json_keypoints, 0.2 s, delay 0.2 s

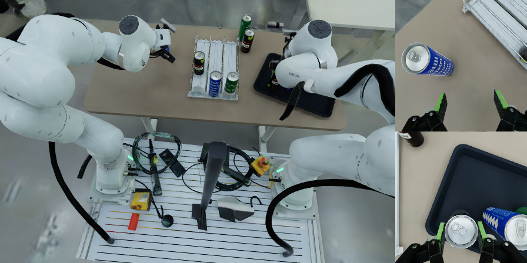R 408 -308 119, 34 0 -94, -1 -100 0, 53. L 476 229 99, 47 -17 -86, -55 -82 -14, 84. Camera -305 16 907, 43 3 -90, 8 -100 1
{"right": {"points": [367.5, -307.7, 232.3, 408.1, -270.8, 119.3, 407.7, -344.3, 119.2]}, "left": {"points": [419.2, 249.3, 202.9, 447.5, 186.5, 91.8, 504.5, 271.7, 106.4]}}

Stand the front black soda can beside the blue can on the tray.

{"right": {"points": [367.2, -308.0, 224.4, 408.4, -291.9, 111.6, 408.1, -324.6, 111.6]}, "left": {"points": [419.2, 249.3, 202.9, 447.3, 186.2, 91.7, 504.7, 271.9, 106.4]}}
